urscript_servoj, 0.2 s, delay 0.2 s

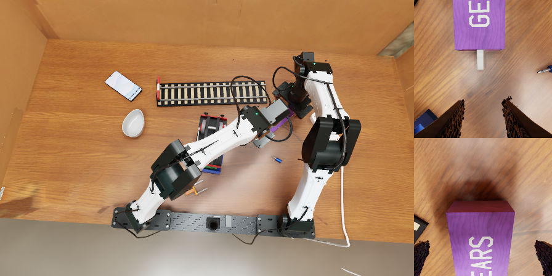R joints -2 128 109 -69 1 44, 441 -273 72, 1 -2 -100, -72 -69 0, 93. L joints -52 126 109 -55 -2 -6, 310 -142 107, 21 -22 -95, -73 -69 -1, 33. Camera 28 31 901, 31 1 -95, 5 -100 1
servoj([-0.0291, 2.2350, 1.8970, -1.2002, 0.0133, 0.7633]) # right
rq_move(3) # right
servoj([-0.9111, 2.2072, 1.9085, -0.9658, -0.0358, -0.0966]) # left
rq_move(166) # left

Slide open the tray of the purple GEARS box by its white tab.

rq_move(1) # right
servoj([-0.8968, 2.3025, 1.9946, -0.9542, -0.0352, -0.0809]) # left
rq_move(164) # left
